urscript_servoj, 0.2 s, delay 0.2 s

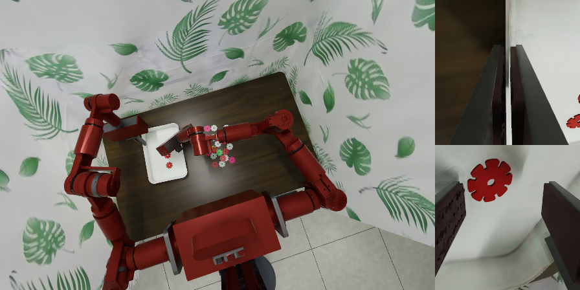R joints 5 110 4 -64 -91 -58 61, 393 163 36, 12 57 -81, -45 76 47, 43. L joints -42 102 -106 53 -9 95 -13, 433 260 36, -35 -13 -93, -8 -98 16, 2. Camera 201 -28 926, 13 -5 -99, -30 -95 1
servoj([0.0943, 1.9271, 0.0653, -1.1182, -1.5879, -1.0200, 1.0710]) # right
rq_move(138) # right
servoj([-0.7291, 1.7776, -1.8532, 0.9283, -0.1646, 1.6537, -0.2294]) # left
rq_move(249) # left

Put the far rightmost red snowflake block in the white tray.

servoj([0.1078, 1.9267, 0.0784, -1.1132, -1.5783, -1.0344, 1.0656]) # right
rq_move(140) # right
rq_move(255) # left
